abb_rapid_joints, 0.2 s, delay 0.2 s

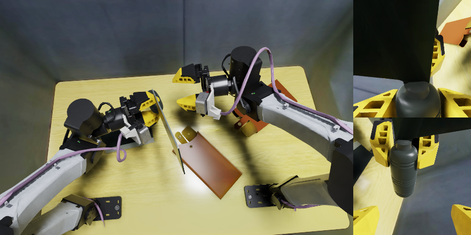R joints 24 98 55 23 -65 -78, 315 -6 204, -1 99 -14, 50 12 86, 72. L joints -22 79 29 44 51 61, 276 59 201, 28 -96 -7, -56 -10 -82, 36. Camera 94 17 697, 28 -2 -96, -7 -100 0
T_ROB_R: MoveAbsJ [24.0,97.6,54.7,23.2,-65.2,-78.3], vmax, fine, tool0;
T_ROB_R: g_MoveTo 71.8;
T_ROB_L: MoveAbsJ [-21.9,79.3,28.8,43.7,51.4,61.0], vmax, fine, tool0;
T_ROB_L: g_MoveTo 36.5;

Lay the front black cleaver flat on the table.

T_ROB_R: MoveAbsJ [24.8,98.6,55.3,23.1,-66.0,-78.4], vmax, fine, tool0;
T_ROB_R: g_MoveTo 71.9;
T_ROB_L: MoveAbsJ [-21.6,79.9,28.2,50.1,52.7,60.6], vmax, fine, tool0;
T_ROB_L: g_MoveTo 0.0;
